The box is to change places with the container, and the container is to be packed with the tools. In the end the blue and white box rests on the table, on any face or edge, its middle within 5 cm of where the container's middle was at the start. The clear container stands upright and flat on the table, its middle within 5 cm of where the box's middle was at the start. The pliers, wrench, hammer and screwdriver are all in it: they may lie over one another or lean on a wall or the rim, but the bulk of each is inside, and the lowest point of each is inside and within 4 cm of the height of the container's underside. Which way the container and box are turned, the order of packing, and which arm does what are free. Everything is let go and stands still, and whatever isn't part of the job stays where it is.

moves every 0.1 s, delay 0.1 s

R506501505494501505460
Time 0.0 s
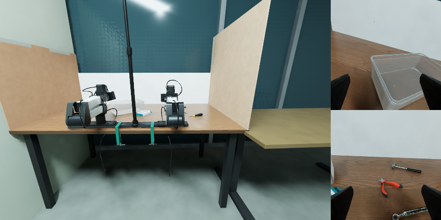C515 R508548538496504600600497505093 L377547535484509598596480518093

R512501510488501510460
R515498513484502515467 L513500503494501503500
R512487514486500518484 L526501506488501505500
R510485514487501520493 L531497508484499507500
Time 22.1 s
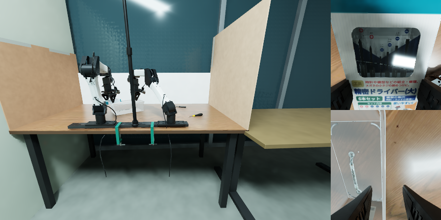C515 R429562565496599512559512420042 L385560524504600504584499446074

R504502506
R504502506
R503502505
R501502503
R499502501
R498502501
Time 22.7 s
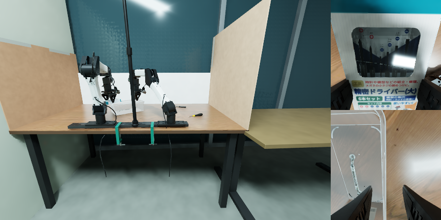C515 R431562566496599512558512420042 L385560524504600504584499446074

R499502501
R499502501
R499502501
R499502501
R499502501
R499502500
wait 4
R499510505499501499500
R497519511
R497525512
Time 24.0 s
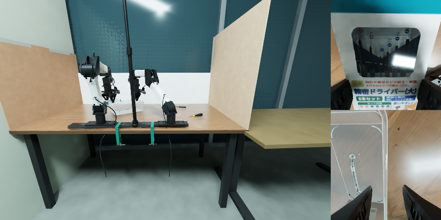C515 R430564567496599511558512420042 L385559524504600504584499446074

R499523510
R501517506
R504512500
R504512499
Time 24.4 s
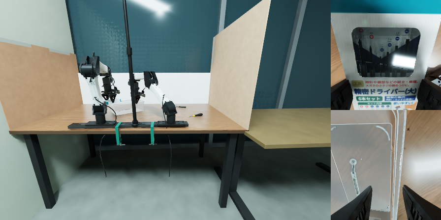C515 R428571570495599512557513419042 L385559524504600504584499446074

R504513499
R504513499
R505513499
R504511499
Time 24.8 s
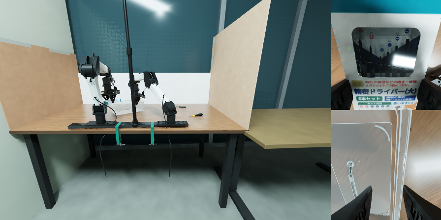C515 R428575571495599512558513419042 L385559524504600504584499446074

R504511499
R504512499
R505510498
R505508498
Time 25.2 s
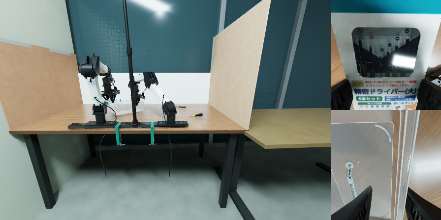C515 R428577571495599513557513419042 L385559524504600504584499446074

R505506498
R505505498
R505505498
R505505498
R503503499
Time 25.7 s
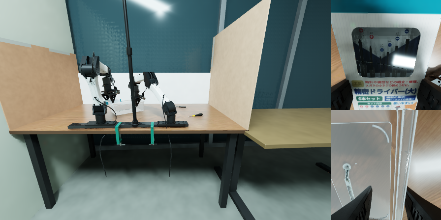C515 R428578571496599512558512419042 L385559524504600504584499446074

R502501500
hold
hold
R500500499500500500460 L495488498
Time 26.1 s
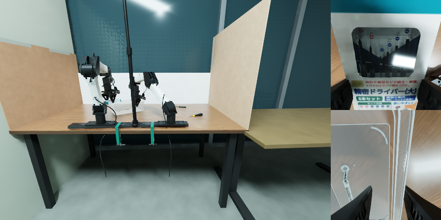C515 R429578571496599511558511419042 L385559524504600504584499446074

R500500499500500500460 L491477497
R500499500500500500483 L480473495
R501499498500501500494 L473477493
R500499499500501501494 L468483489500503500490
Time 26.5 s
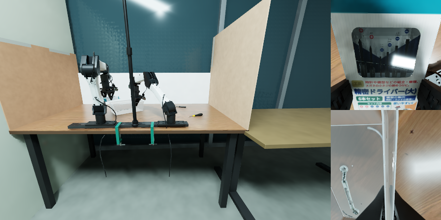C515 R429578571496599512558512419007 L380553523504600505586499449074

R501499498499501500494 L467487488501505500490
R501499497 L479493492501506500490
R500492499 L481496492500507500490
R500487499 L482497491500506499490
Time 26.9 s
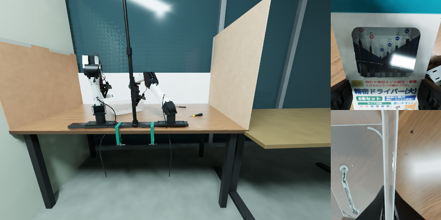C515 R429578571496599512558512419007 L369549520503600505587500451074

R499484500 L480498491500505499490
R497487502 L488499494499506499490
R495487505502500502494 L491500495499506499490
R495488505502500502494 L491500495499505499490
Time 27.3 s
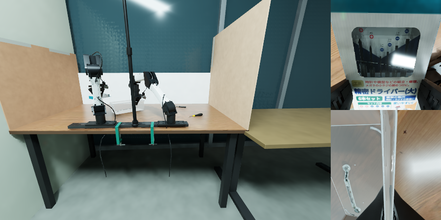C515 R430575570497599510558510419006 L363548518503600505586500449074

R495486506503500502494 L491500494500504499490
R494486507503500503495 L493500495500504499490
R493484507504500503495 L494500495500503499490
R493484508504500504495 L494500496500503498490
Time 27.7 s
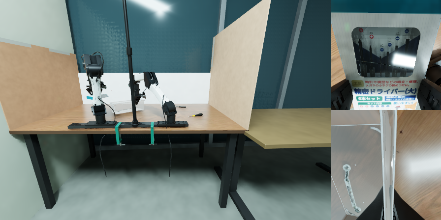C515 R430574569499600508558507419006 L360548517502600505586501448074

R492482509505500504495 L494500496499503498490
R492482509505500504495 L495500497499503498490
R492483509505500504495 L498500498500503498490
R492484510505500504495
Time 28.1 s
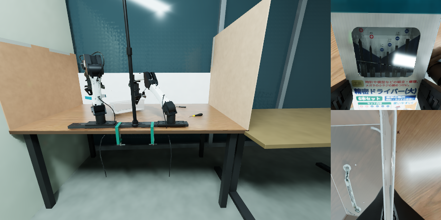C515 R431573568499600507558506418006 L357548516503600505585500448074

R493486509505500504495 L502500499
R493489509505500503495 L503500499
R494489508504500503495 L503500499
R495490507504500503495 L503500499
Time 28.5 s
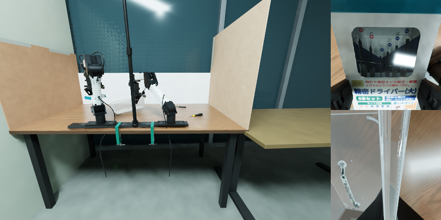C515 R430572569498600508558508419006 L356548516503600505585500447074

R497492505503500502495 L503500500
R498494503 L502500500
R498494503
R499495502
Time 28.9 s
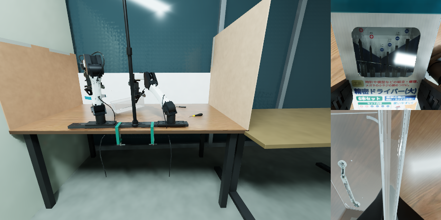C515 R429571570497599510557510419006 L357548516504600505584499446074

R499497501
R500498501
R500498501
R500498501
R500498500
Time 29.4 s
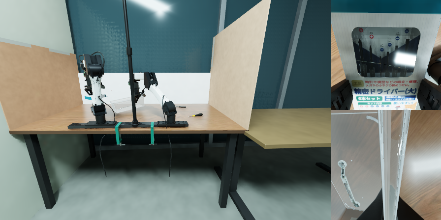C515 R429570570496599511557511419006 L357548516504600505584499446074

R500498500
R500498500
hold
R500498500
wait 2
R512497501500492500495
R524497501499485500495
R536496500497478499495
R540491498496474500495
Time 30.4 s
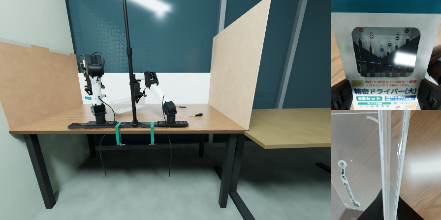C515 R433572572497599510562510423006 L357548516504600505584499446074

R537489497497471502495
R533490494497469503495
R532492493496468504495
R531494493496468504495
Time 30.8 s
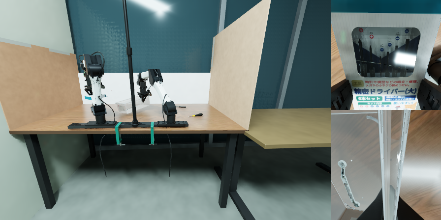C515 R447569575497600507579507439006 L357548516504600505584499446074

R532496492496468504495
R532496491495468504495
R530498490495468505495
R528501490495468506495
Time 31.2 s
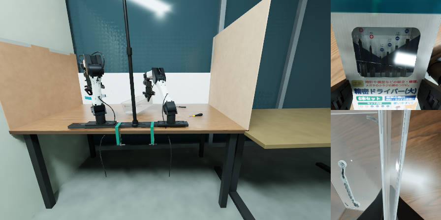C515 R459569577494600503592506462006 L357548516504600505584499446074

R524507488495469506495
R519510487495471506495
R512510486495476506495
R504510487496480506495
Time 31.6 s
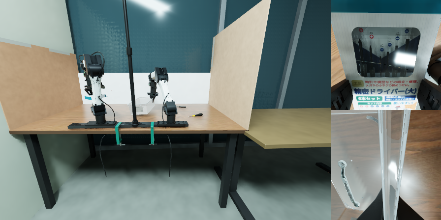C515 R469571577493600498599506486006 L357548516504600505584499446074

R499510489497485506495
R497510488496488506495
R498510487496490505495
R498510488495492505495
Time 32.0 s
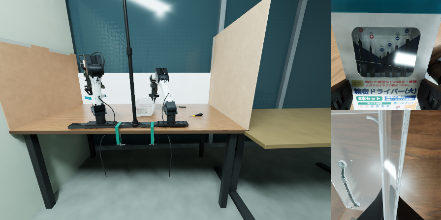C515 R471575577492600497600508500006 L357548516504600505584499446074

R498510487495493505495
R499511488495493504495
R500512487495494503495
R500510487495495502495
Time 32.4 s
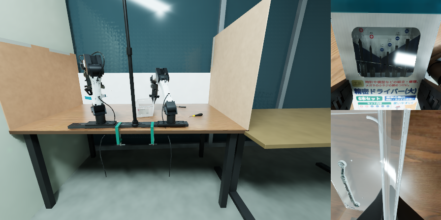C515 R470576577489599497599511505006 L357548516504600505584499446074

R500509487495496502495
R501508488496496501495
R501508488496497501495
R501507488496497501495
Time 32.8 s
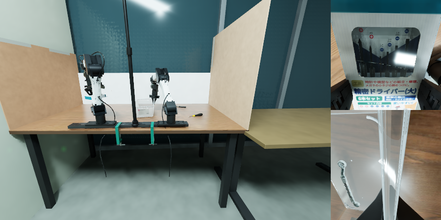C515 R470577577488599496599512507006 L357548516504600505584499446074

R501506489496497500495
R500504491497497500495
R500502494
R500501496
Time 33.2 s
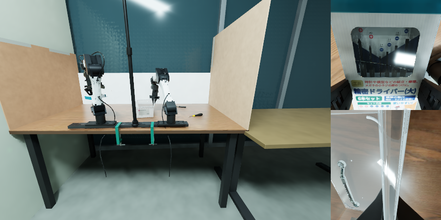C515 R470579575488599493599513508006 L357548516504600505584499446074

R500500498
hold
hold
hold
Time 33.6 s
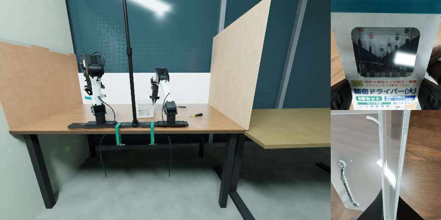C515 R471579574488599492599513509006 L357548516504600505584499446075

hold
R500499500500501500537 L510500511500497500490
R500499500500501500537 L519500521499494500490
R500488505503498500523 L526500530499491500490
R500478508506496500500 L525500534499488500490
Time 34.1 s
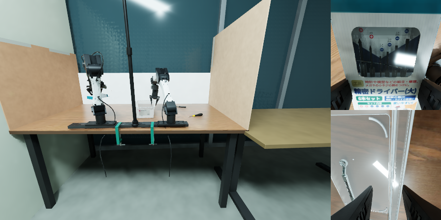C515 R471578574487599493599513509041 L362548518505600504584498446075

R503467511508492500500 L523498538500486501490
R505457514511490500500 L522496540502486502490
R511457516512487498500 L523496541502485502490
R517462517512485497500 L524496541502485502490
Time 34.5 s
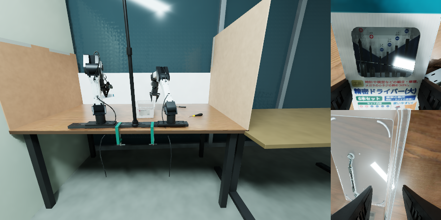C515 R471568575487599497597513519041 L371549528505600502588497453075

R525470520511484496500 L524497541502485502490
R531476523510483495500 L524497541502485502490
R535483526510483494500 L525497541502486502490
R537491528510483494500 L525497542502486502490
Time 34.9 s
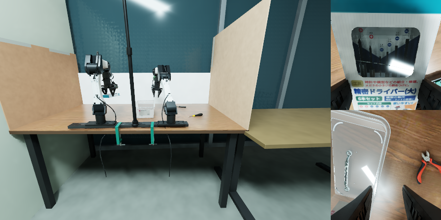C515 R478557580490599507593507535041 L380549539505600502593497463075

R538500528508483493490 L526498542502486502490
R538504528507484493490 L526498542502486502490
R537507531507484493494 L527501541502486502490
R537512532506484493500 L527503539502486502490
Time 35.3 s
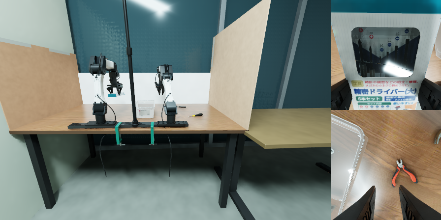C515 R490552587493598517587498549032 L389549551504600503596497474075

R537516532505484492500 L526509537501486501490
R537519531504485492500 L525513537501485501490
R537518531504485491500 L524520535502485502490
R538517531504485491500 L523524534503485502490
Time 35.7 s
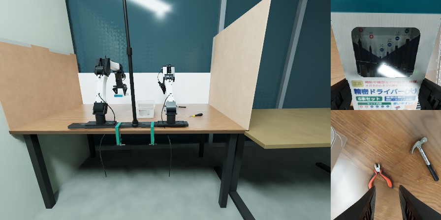C515 R501552596496597525578487561032 L397552561503600502599497486076

R538517532504485491500 L520530528502485502490
R538518531504485491500 L516533525502485502490
R538522531503485490500 L512538519501485502490
R537526530502484490500 L508544512499486502490
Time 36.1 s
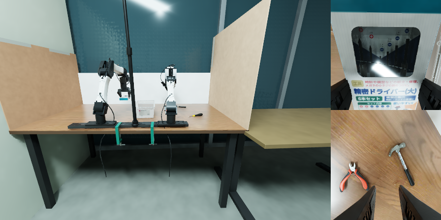C515 R513551605500594533567475570032 L404561570503600506600497499076

R534534528501483489500 L505550504497487502490
R532542525500482488500 L503553501497488503490
R525548517496483489500 L502549498497490503490
R517555508491485491500 L501543498497492503490
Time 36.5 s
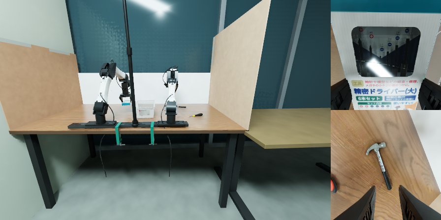C515 R523554614505591542551461577032 L405574573502600507599497512076

R512556505490488493500 L500537498498493503490
R508549503491493496500 L500526498498495503490
R507545501491495497500 L501523498498496503490
R506542500492496498500 L501522499499497502490
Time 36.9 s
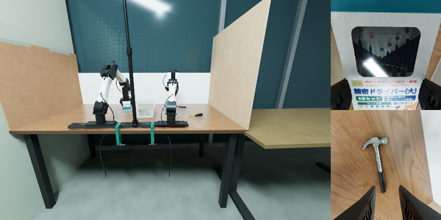C515 R526562616507592539538461584032 L405583572501600506598497519076

R506543500493497498500 L501524499499497502490
R505542499492498499500 L501523497498498503490
R505540498492499499500 L501521498498498503490
R505536499493499499500 L501520498498498503490
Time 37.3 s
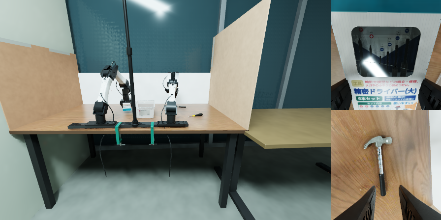C515 R526566616507592538533462587032 L405587572501600507597497522076

R505537499493499499500 L501520499498498502490
R505539499493499500500 L501520498498498502490
R504539499493500500500 L501517498498499502490
R504537498493500500500 L501514498498500503490
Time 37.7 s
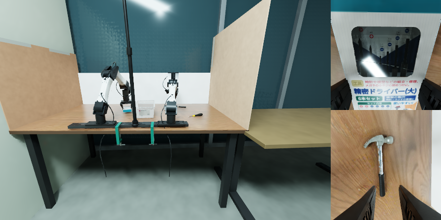C515 R526568616508592537530462588032 L405590572501600506597497524076

R504534498494501501500 L501512498
R504533498494501501500 L501511499
R504531498494502501500 L502511499
R504530498495502501500 L502511499
